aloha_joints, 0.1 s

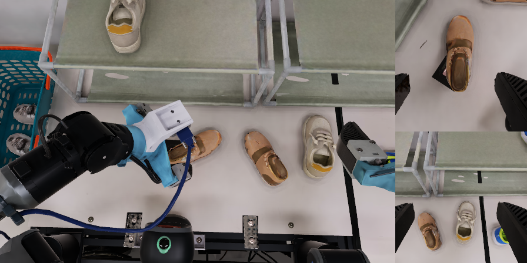R joints -1 42 -66 0 71 0, 205 -288 474, 74 0 -67, 2 -100 2, 96. L joints -46 81 -58 -8 48 19, 226 37 279, 22 -36 -91, -85 -53 0, 97. Camera 88 -18 846, 29 0 -96, 3 -100 0
[-0.797, 1.412, -1.009, -0.140, 0.844, 0.325, 1.00, -0.017, 0.733, -1.153, 0.004, 1.243, -0.007, 0.99]

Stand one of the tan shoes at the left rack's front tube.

[-0.804, 1.441, -0.990, -0.148, 0.794, 0.337, 1.00, -0.017, 0.733, -1.153, 0.004, 1.243, -0.007, 0.99]
